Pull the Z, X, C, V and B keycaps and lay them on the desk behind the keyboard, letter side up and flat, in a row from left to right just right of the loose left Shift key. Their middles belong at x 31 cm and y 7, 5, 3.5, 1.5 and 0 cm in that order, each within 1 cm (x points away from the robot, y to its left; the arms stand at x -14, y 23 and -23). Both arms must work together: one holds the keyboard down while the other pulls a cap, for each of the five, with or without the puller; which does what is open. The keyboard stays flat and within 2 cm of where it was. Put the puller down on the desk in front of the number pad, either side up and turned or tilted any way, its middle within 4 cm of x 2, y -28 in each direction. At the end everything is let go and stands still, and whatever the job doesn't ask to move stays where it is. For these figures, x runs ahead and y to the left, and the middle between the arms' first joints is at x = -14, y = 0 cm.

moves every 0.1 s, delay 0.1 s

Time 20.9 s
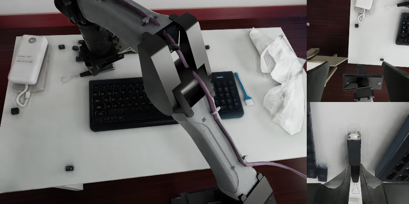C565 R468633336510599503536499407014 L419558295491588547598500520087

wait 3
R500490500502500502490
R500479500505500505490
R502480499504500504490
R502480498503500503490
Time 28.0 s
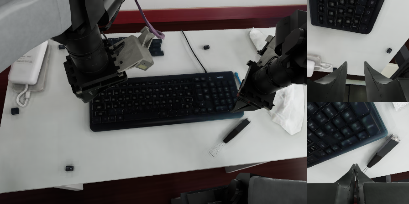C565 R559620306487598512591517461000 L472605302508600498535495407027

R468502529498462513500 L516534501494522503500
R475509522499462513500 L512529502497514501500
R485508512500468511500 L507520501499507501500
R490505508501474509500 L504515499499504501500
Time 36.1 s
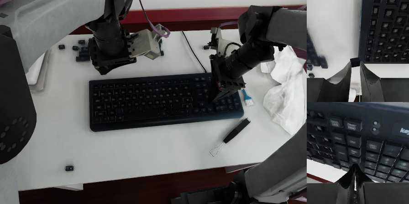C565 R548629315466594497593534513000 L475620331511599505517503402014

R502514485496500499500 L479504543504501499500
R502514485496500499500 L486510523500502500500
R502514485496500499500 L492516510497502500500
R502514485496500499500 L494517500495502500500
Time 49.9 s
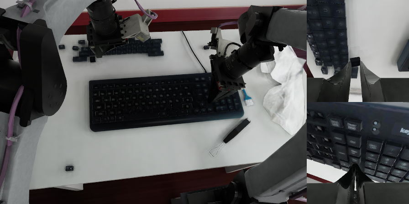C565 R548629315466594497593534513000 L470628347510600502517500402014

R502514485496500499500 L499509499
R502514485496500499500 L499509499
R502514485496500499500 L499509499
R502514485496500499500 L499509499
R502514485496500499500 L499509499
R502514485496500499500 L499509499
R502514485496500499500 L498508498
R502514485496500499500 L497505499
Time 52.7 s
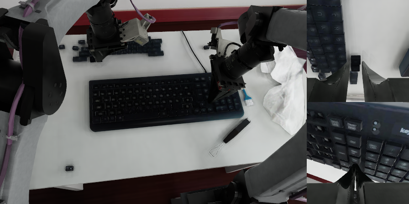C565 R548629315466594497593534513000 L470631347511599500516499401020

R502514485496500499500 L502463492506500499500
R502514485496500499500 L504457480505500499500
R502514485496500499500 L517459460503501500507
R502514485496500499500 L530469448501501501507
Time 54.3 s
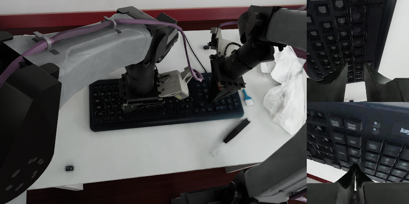C565 R548629315466594497593534513000 L493628306507599491512491401026

R502514485496500499500 L502495497
R502514485496500499500 L503495498
R502514485496500499500 L502495499
R502514485496500499500 L501495500
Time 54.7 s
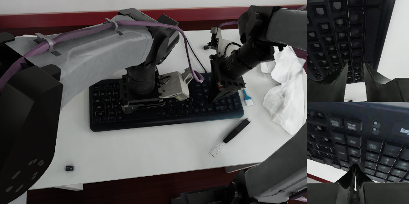C565 R548629315466594497593534513000 L493628305506599492512491401026

R502514485496500499500 L500496501
R502514485496500499500 L500498501
R502514485496500499500
R502514485496500499500
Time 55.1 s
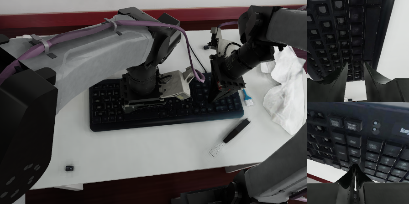C565 R548629315466594497593534513000 L493626306506600494513493401026

R502514485496500499500
R502514485496500499500 L500505499498500501500
R502514485496500499500 L499508498
R502514485496500499500 L499511498497500502500
R502514485496500499500 L499511497497500502500
R502514485496500499500 L498514496496500503500
R502514485496500499500 L498516496495500503500
R502514485496500499500 L497519495494500504500
R502514485496500499500 L497520495494500504500
R502514485496500499500 L497518496495500503500
R502514485496500499500 L498514496495500503500
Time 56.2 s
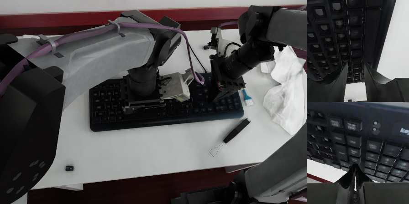C565 R548629315466594497593534513000 L493628305505600492513492401026

R502514485496500499500 L498513497496500502500
R502514485496500499500 L498513497496500502500
R502514485496500499500 L498512497496500502495
R502514485496500499500 L498510497496500502495
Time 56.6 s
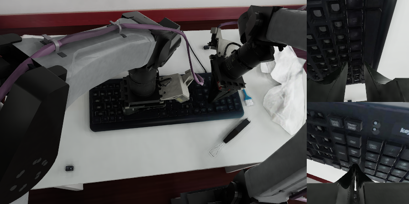C565 R548629315466594497593534513000 L493629305504600491513491401025

R502514485496500499500 L499507498497500501490
R502514485496500499500 L499507499498500501490
R502514485496500499500 L499507500498500501491
R502514485496500499500 L499507500498500501492
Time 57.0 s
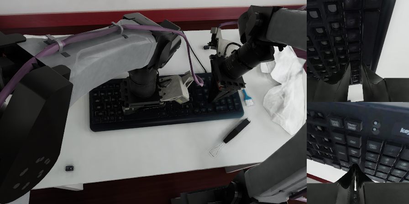C565 R548629315466594497593534513000 L493630305504599490513490401016

R502514485496500499500 L499507499498500501493
R502514485496500499500 L499507499498500501495
R502514485496500499500 L499507499498500501495
R502514485496500499500 L499507499498500501505
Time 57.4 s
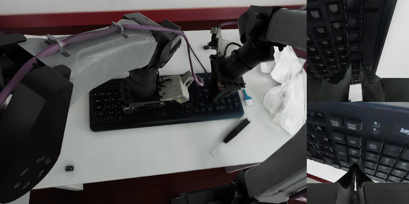C565 R548629315466594497593534513000 L493630305504599490513490401014

R502514485496500499500 L499507499
R502514485496500499500 L499507499
R502514485496500499500 L499507499
R502514485496500499500 L499507499
R502514485496500499500 L499507499
R502514485496500499500 L499507499
R502514485496500499500 L499507499
R502514485496500499500 L501488502502500498500
R502514485496500499500 L503470504505500496500
R502514485496500499500 L503471505506500496500
R502514485496500499500 L504472505506500495500
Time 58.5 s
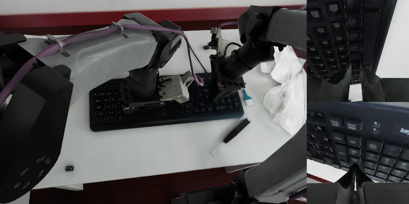C565 R548629315466594497593534513000 L493630305504599490513490401014

R502514485496500499500 L503473505506500495500
R502514485496500499500 L503473505506500495500
R502514485496500499500 L499470517506500495500
R502514485496500499500 L494468529507500495500
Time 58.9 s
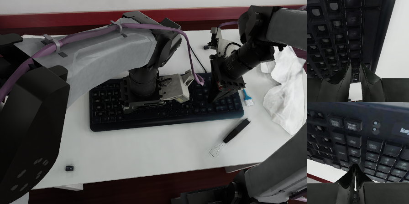C565 R548629315466594497593534513000 L493628305504599491513490401014

R502514485496500499500 L487475551509499494500
R502514485496500499500 L476484564508499495500
R502514485496500499500 L469495570507500497500
R502514485496500499500 L468504568505501498500
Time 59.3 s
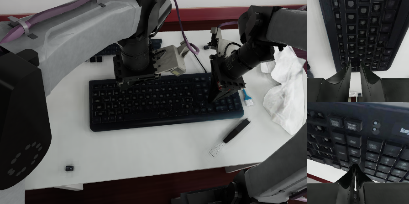C565 R548629315466594497593534513000 L489619320510600500517499401014

R502514485496500499500 L469506567504502498500
R502514485496500499500 L469503568505502498500
R502514485496500499500 L475510556506502497500
R502514485496500499500 L480519543505503497500
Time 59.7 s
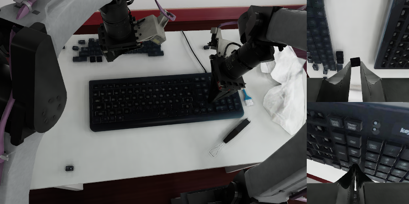C565 R548629315466594497593534513000 L478621342511599505519503402014

R502514485496500499500 L489523521500503499500
R502514485496500499500 L496523512499503499500
R502514485496500499500 L499519504498503499500
R502514485496500499500 L499514502
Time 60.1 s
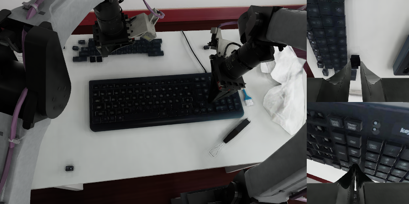C565 R548629315466594497593534513000 L474627348510599504518502402014

R502514485496500499500 L498511501
R502514485496500499500 L498510499
R502514485496500499500 L498506499
R502514485496500499500 L498504501
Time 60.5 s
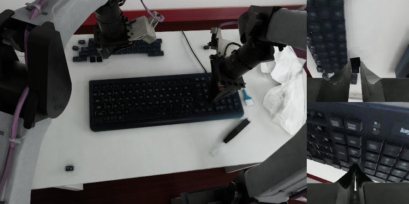C565 R548629315466594497593534513000 L474629348510599504517502402014

R502514485496500499500 L498504500
R502514485496500499500 L498504501
R502514485496500499500 L498504500
R502514485496500499500 L498502501
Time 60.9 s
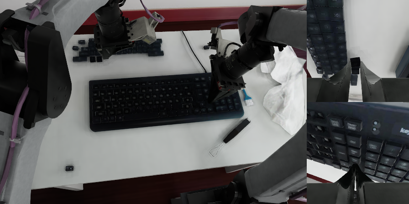C565 R548629315466594497593534513000 L475630348511599504516502401014

R502514485496500499500 L498502500
R502514485496500499500
R502514485496500499500
R502514485496500499500
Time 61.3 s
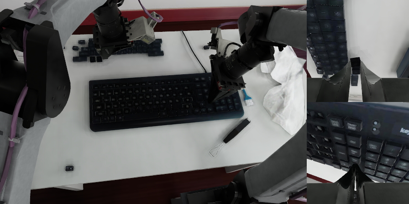C565 R548629315466594497593534513000 L474630348512599504516502401014

R502514485496500499500
R502514485496500499500 L499505499498499501500
R502514485496500499500 L499508498
R502514485496500499500 L499510498497499501500
R502514485496500499500 L499510497497499501500
R502514485496500499500 L499508498497499501514
R502514485496500499500 L499506498498499501506
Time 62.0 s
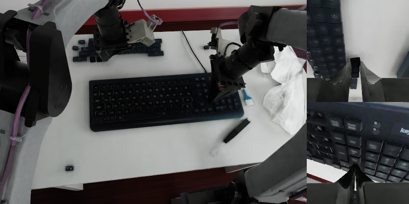C565 R548629315466594497593534513000 L474632347511599502516500401016

R502514485496500499500 L500503500
R502514485496500499500 L500497501500499500500
R502514485496500499500 L501490504502499499500
R502514485496500499500 L501484505504499499500
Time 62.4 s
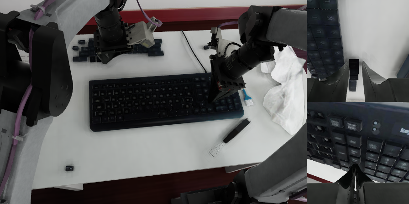C565 R548629315466594497593534513000 L474634347511599501516499401021

R502514485496500499500 L502471507507499498500
R502514485496500499500 L502458508509499498500
R502514485496500499500 L502459508509499498500
R502514485496500499500 L502462508509499498500
R502514485496500499500 L501468507507499498500
R502514485496500499500 L501474505506499499500
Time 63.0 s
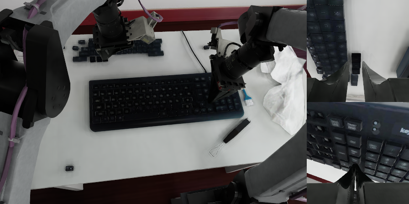C565 R548629315466594497593534513000 L474630348512599504516502401021

R502514485496500499500 L503469492504500499500
R502514485496500499500 L505462479503500500500
R502514485496500499500 L518464458501501501506
R502514485496500499500 L530473444499501501506
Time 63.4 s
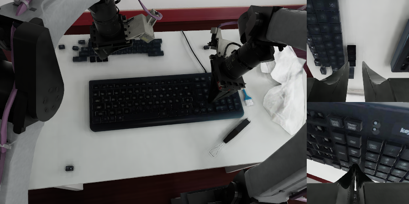C565 R548629315466594497593534513000 L473624344512599504516502401021

R502514485496500499500 L545486435497501502500
R502514485496500499500 L549495432496500503500
R502514485496500499500 L545499436495499504500
R502514485496500499500 L540499439496498504500
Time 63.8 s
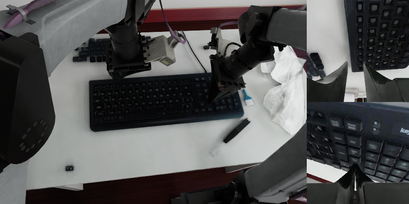C565 R548629315466594497593534513000 L487621323511599498511497401026

R502514485496500499500 L531504454497497504500
R502514485496500499500 L523510465498497503500
R502514485496500499500 L512512482499496502500
R502514485496500499500 L505510489500496502500
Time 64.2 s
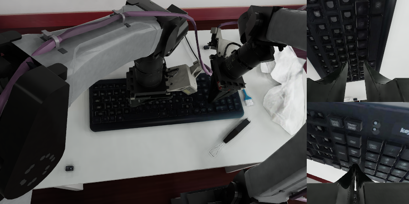C565 R548629315466594497593534513000 L497625308507599492510492401026

R502514485496500499500 L503505496501497501500
R502514485496500499500 L503502496
R502514485496500499500 L503500496
R502514485496500499500 L503500496
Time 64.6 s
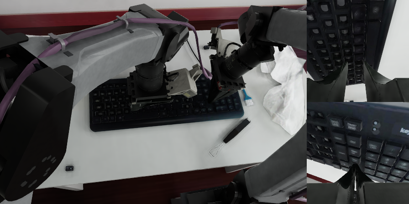C565 R548629315466594497593534513000 L497626307507599492512491401026

R502514485496500499500 L503500496
R502514485496500499500 L503500496
R502514485496500499500 L502499498
R502514485496500499500
